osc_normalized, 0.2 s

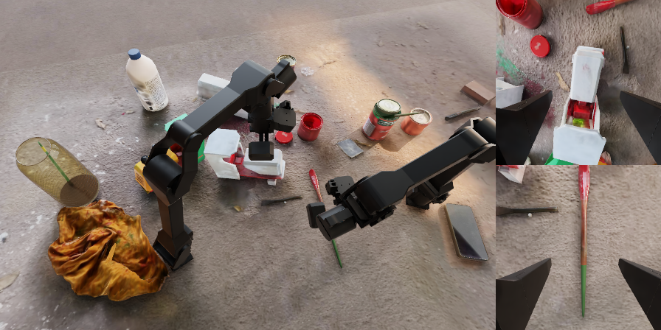R -9 -69 90, 30 -2 -95, -9 -100 -1, 86. L 212 81 190, 8 -14 -99, -96 27 -12, 86. Camera -206 224 784, 50 -12 -86, -23 -97 0

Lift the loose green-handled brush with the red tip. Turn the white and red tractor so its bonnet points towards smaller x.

[0.000, 0.000, 0.000, 0.000, 0.000, 0.000, -1.00, 0.032, 0.039, -0.046, 0.084, 0.051, -0.091, -0.99]
